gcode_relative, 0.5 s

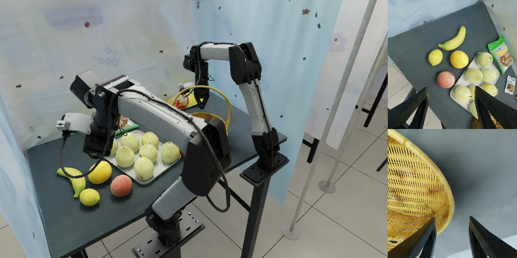R 389 -242 125, -6 5 -100, 76 -65 -8, 45. L 231 299 260, 52 15 -84, 73 -58 35, 65. Camera -384 459 719, 62 -53 -58, -65 -76 -1

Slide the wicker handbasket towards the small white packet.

T1 G91 G1 X-8.6 Y2.2 Z-37.4 A0.1 B1.4 C-0.1 S45.8
T2 G91 G1 X0.0 Y0.0 Z0.0 A0.0 B0.0 C0.0 S64.0
